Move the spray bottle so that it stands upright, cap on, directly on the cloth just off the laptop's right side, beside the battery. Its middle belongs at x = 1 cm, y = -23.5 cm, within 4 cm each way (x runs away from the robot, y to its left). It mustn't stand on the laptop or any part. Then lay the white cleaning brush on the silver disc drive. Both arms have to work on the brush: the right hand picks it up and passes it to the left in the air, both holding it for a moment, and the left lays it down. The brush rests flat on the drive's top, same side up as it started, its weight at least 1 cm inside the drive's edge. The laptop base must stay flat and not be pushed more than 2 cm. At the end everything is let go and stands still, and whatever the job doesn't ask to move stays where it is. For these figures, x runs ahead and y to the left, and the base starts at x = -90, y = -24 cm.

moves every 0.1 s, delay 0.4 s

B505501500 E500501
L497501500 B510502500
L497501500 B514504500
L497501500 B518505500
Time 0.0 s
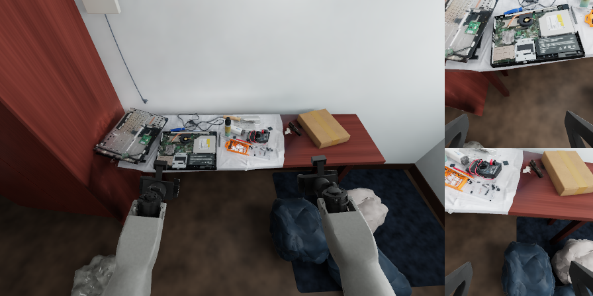C551 R584681363508560580599483503089e579654211 L441685360493562578599516497089e447653209 E500551

L498500500 B519505500
B519505500
B519505500
B519505500
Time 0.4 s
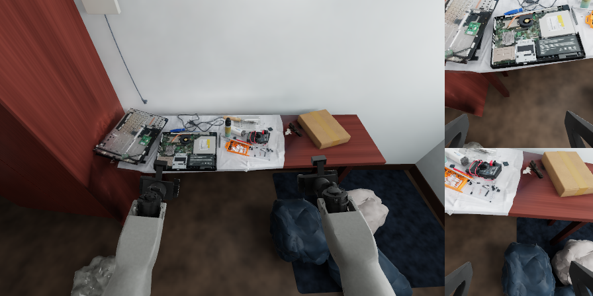C551 R584681364508560580599483503089e579654211 L441685360493562578599516497089e447653209 E500551

B519505500
B520505500
B520505500
B520505500
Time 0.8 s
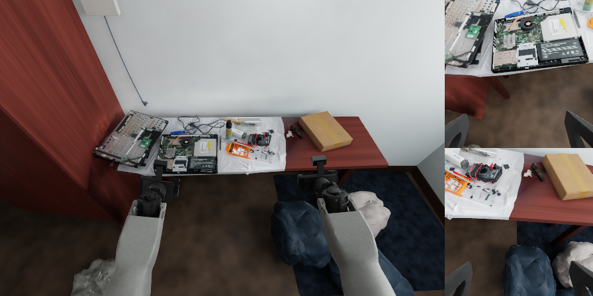C551 R585680364508560580598483503089e580652212 L442684360492562578599516497089e448652209 E500551

B519505500
B519505500
B519505500
B519505500
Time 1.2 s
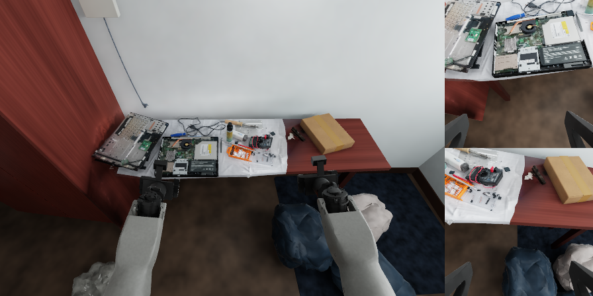C551 R586682365508560580599483503089e581654212 L444686361493562578599516496089e449654210 E500551

B519505500
B519505500
B519505500
B519505500
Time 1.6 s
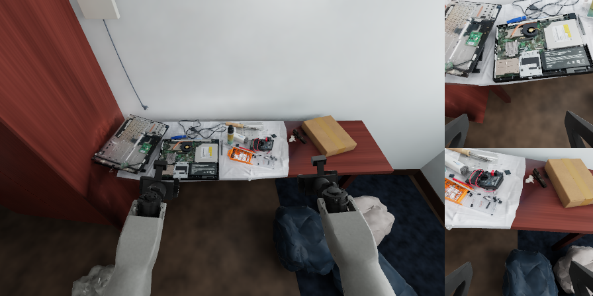C551 R584681364508560580598483503089e580653212 L442684361492562578599516497089e448653209 E500551

B520505500
B520505500
B520505500
B519505500
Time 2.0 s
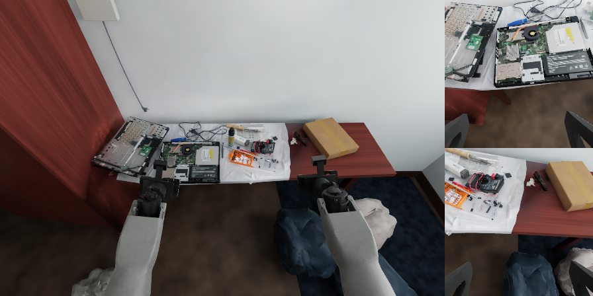C550 R585681367507560580598483504089e582653215 L442684362491562578599516498089e450653211 E500551

B519505500
B519505500
B519505500
B520505500
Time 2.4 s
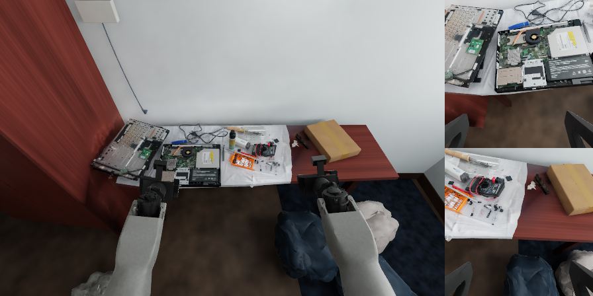C551 R584681365507560580598483503089e579653213 L442684361492562578599516497089e448653210 E500551

B520505500
B520505500
B519505500
B519505500
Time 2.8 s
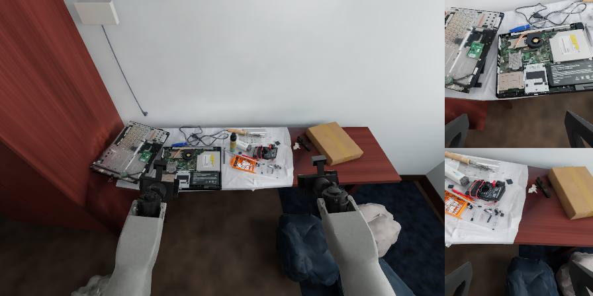C550 R586678369507560580598483504089e582651217 L443682364492562578599516498089e451650213 E500551

B519505500
B519504500
B519504500
B520505500
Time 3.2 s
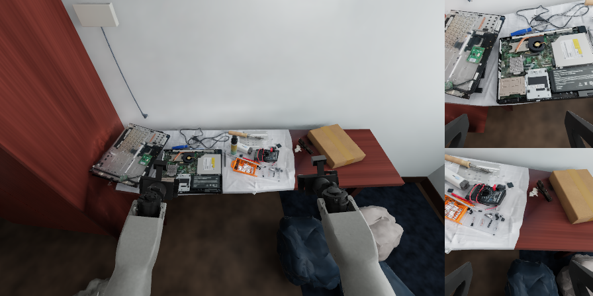C551 R584680365508560580599483503089e579652212 L442684362493562578599516496089e447652210 E500551

B519505500
B520505500
B519505500
B520505500
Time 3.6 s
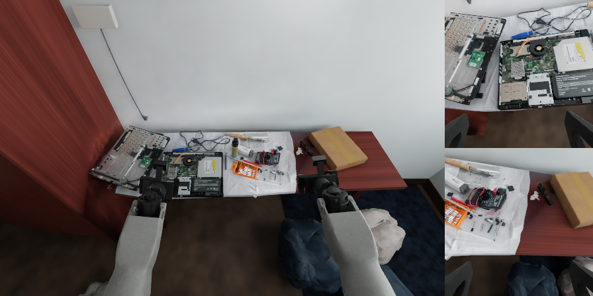C551 R586681367507560580598483505089e582653215 L443685361491562578599516498089e451653210 E500551

B520505500
B520505500
B519505500
B519505500
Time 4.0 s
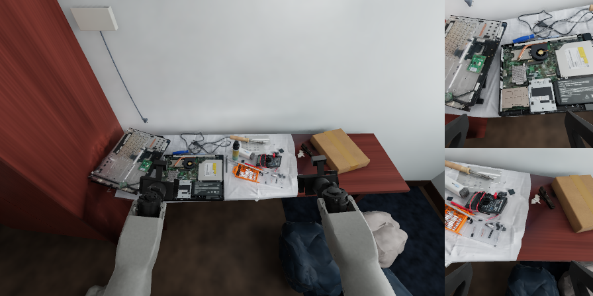C551 R589679369507560580598483504089e584651217 L446682365492562578599516497089e453651214 E500551

B519505500
B519505500
B519505500
B519505500
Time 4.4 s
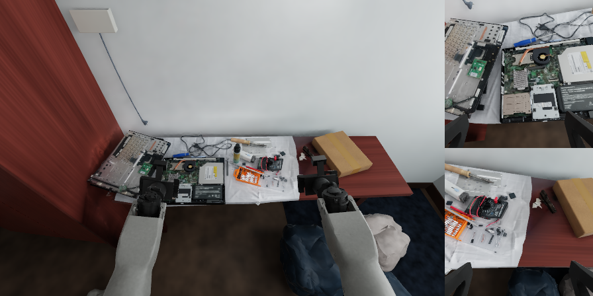C551 R585680364508560580599483503089e579652212 L443684361493562578599516496089e448652210 E500551

B519505500
B520505500
B520505500
B520505500
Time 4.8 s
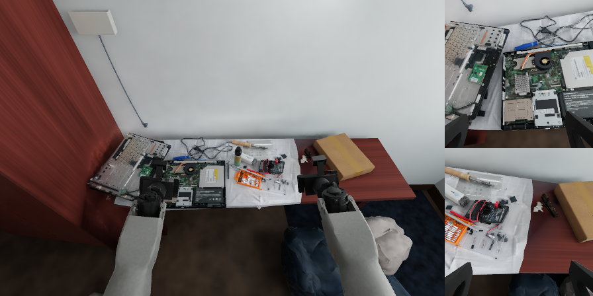C550 R588681368507560580598483504089e585653216 L445684363491562578599516498089e453653212 E500551

B519505500
B519505500
B519505500
B519505500
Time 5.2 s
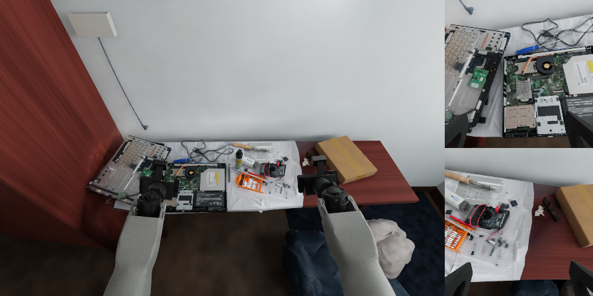C552 R586682360508560580599483503089e580654207 L443686356493562578599516496089e449654205 E500551

B519505500
B519505500
B520505500
B520505500
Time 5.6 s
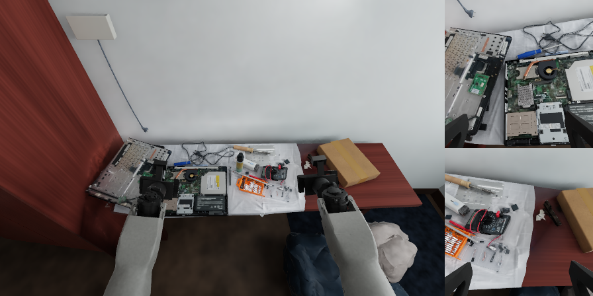C551 R584681363508560580599483503089e579653210 L442684360493562578599516496089e447653208 E500551

B520505500
B519505500
B519505500
B519505500
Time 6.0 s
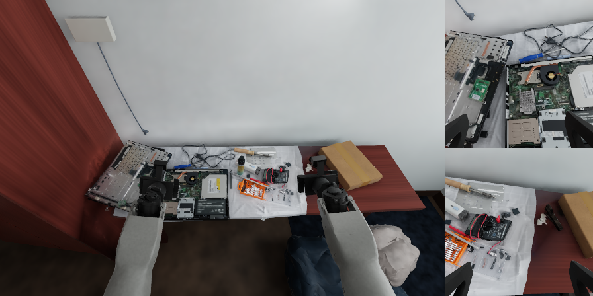C551 R589680366508560580598483503089e584652214 L447683363492562578599516497089e453651211 E500551

B519505500
B519505500
B519505500
B519505500
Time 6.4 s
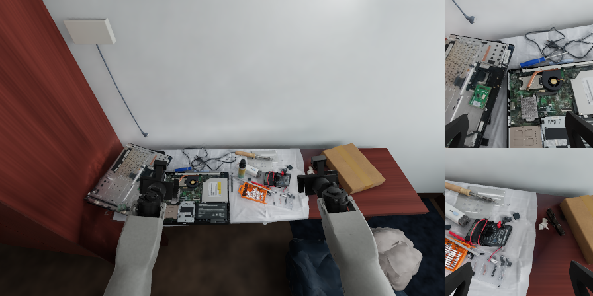C551 R586679369508560580598483503089e581651216 L444683365492562578599516497089e450651214 E500551

B520505500
B520505500
B520505500
B519505500
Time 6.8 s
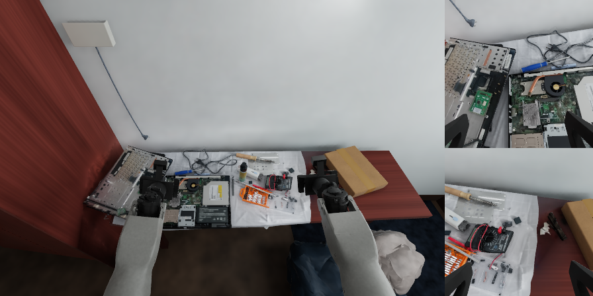C551 R585681367508560580598483503089e580653215 L442684363492562578599516497089e448653212 E500551

B519505500
B519505500
B519505500
B519505500
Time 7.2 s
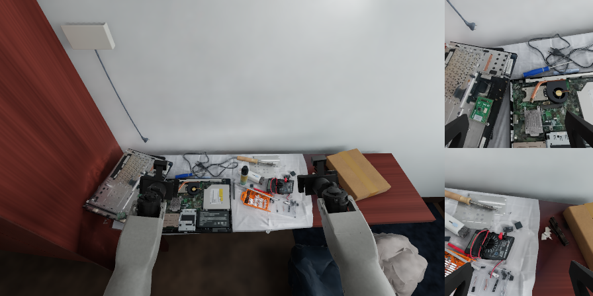C551 R585680362508560580599483503089e580652210 L442683358493562578599516497089e448651207 E500551

B519505500
B520505500
B520505500
B520505500
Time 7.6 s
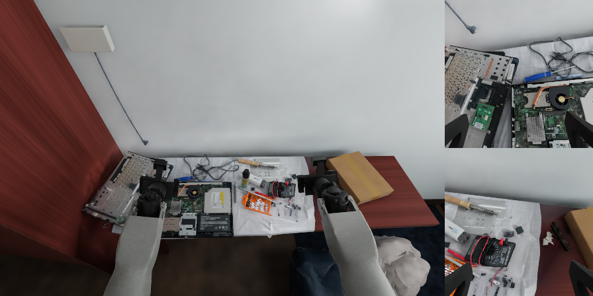C551 R587679368507560580598483504089e582651215 L444683363492562578599516497089e451651212 E500551

B520505500
B519505500
B519505500
B519505500
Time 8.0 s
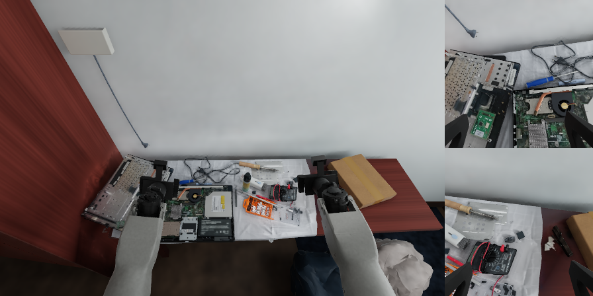C551 R584676363507560580598483504089e579648211 L441680359492562578599516497089e448648208 E500551

B519504500
B519504500
B519505500
B519505500
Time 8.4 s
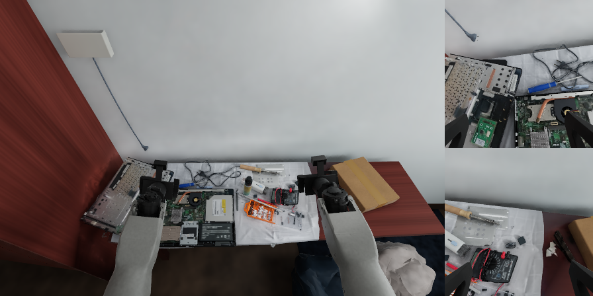C551 R586680366507560580598483504089e582652214 L443683362492562578599516497089e450652210 E500551

B520505500
B520505500
B520505500
B519505500
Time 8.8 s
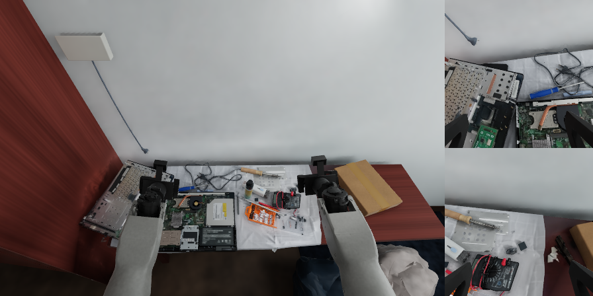C551 R586681365508560580599483503089e580653213 L443684362493562578599516496089e449653211 E500551

B519505500
B519505500
B519505500
B520505500
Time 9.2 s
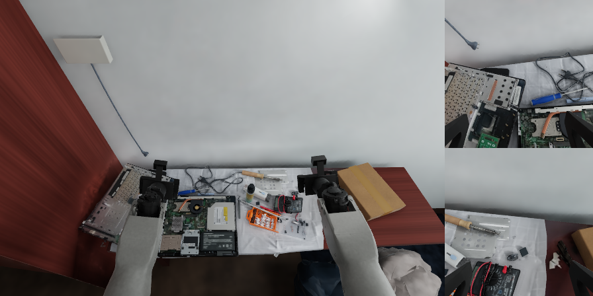C551 R587681364508560580599483503089e581653211 L444685361493562578599516496089e449653209 E500551

B520505500
B520505500
B519505500
B519505500
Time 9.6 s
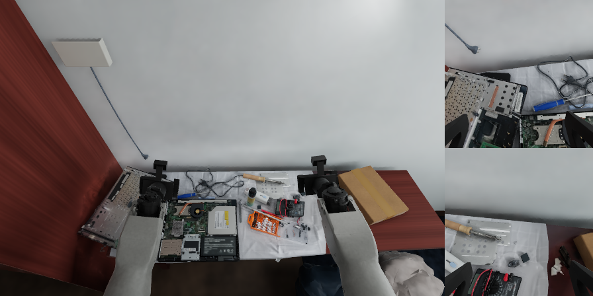C551 R589680364509560580599483502089e582652212 L446683362493562578599516496089e451651211 E500551

B519505500
B514504500
B510503500
B505502500
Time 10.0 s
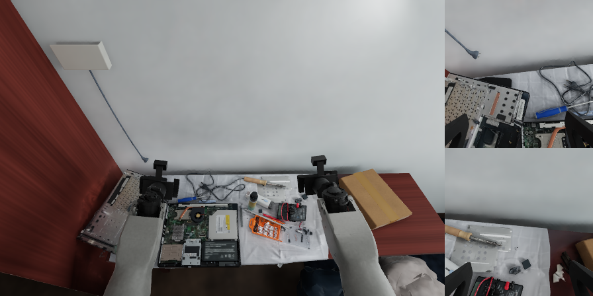C551 R587677367508560580598483503089e582649214 L444681363492562578599516497089e451649211 E500551

hold
hold
hold
R494506496500499501485
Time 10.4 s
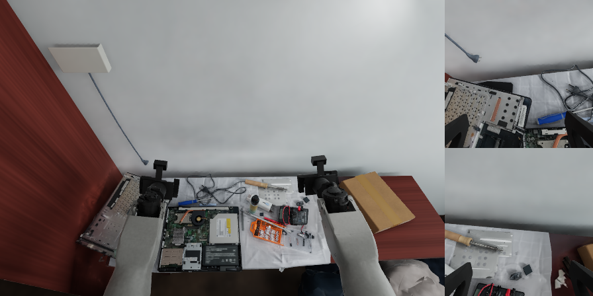C551 R588685362508560580598483503089e583658210 L445689359492562578599516497089e451657207 E500551

R487511493501499501485
R480518487501498502493
R474525482501498503500
R473527481500498503500
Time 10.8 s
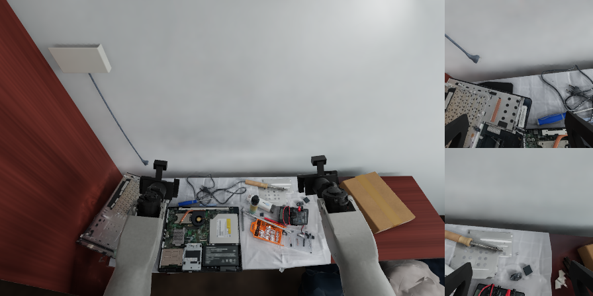C551 R588685362508559580598483503085e583658209 L445689359492562578599516497089e451657207 E500551

R473527482500498504500
R474524483501497503500
R474524483501497503500
R474525482501498503500
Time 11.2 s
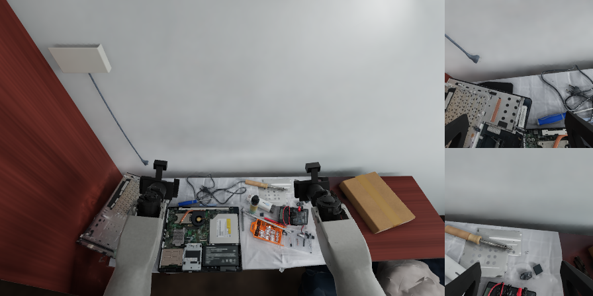C551 R581691358504557582599486505073e580658205 L445689359492562578599516497089e451657207 E500551

R474526482501498503500
R473525482501498503500
R473525482501498503500
R474524482501498503500
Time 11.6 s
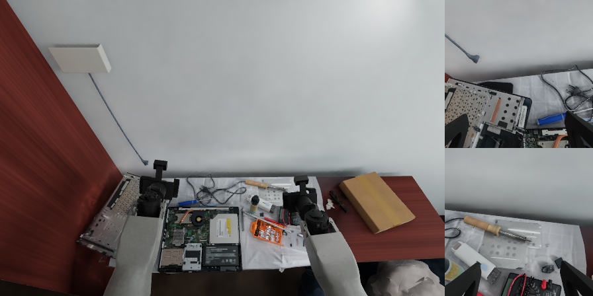C551 R571700352499556583599489509073e576658199 L445689359492562578599516497089e451657207 E500551

R474524482501497503500
R474524482501497503500
R476524483501498503500
R478522485500498503500e501499495
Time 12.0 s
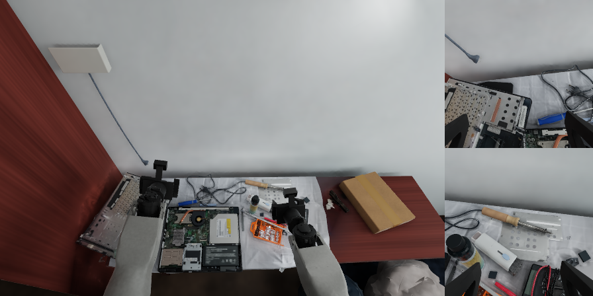C551 R561709346494554584599494511073e572657194 L445689359492562578599516497089e451657207 E500551

R483516488e505500497
R488512495501499501500
R493512499
R492512500501499501500
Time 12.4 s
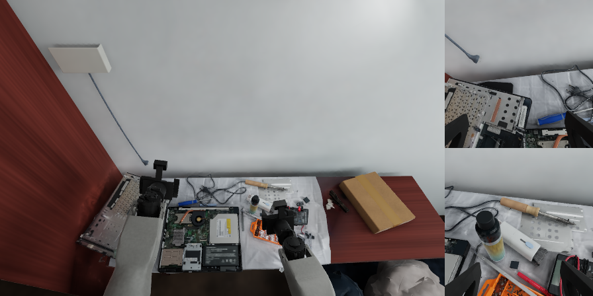C551 R551718340489552585599498515073e569657191 L445689359492562578599516497089e451657207 E500551

R492509501
R493505503
R493503502e505501505
R494502504e507501507
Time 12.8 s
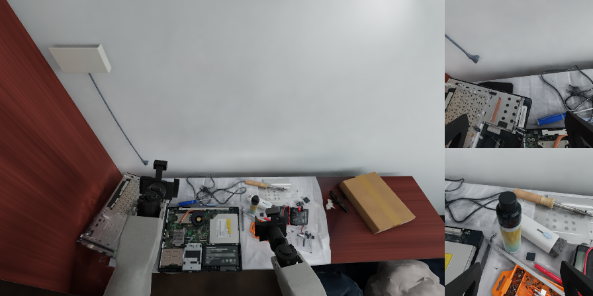C551 R545725336487551585599499516073e570656190 L445689359492562578599516497089e451657207 E500551

R498503506
R503504508
R503502508
R501500505
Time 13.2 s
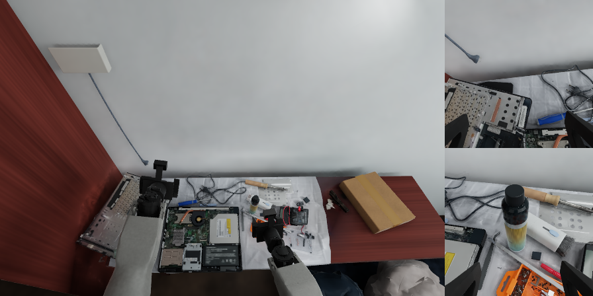C551 R542726337485551585599500517073e569657192 L445689359492562578599516497089e451657207 E500551

R501499503
hold
hold
R500503507
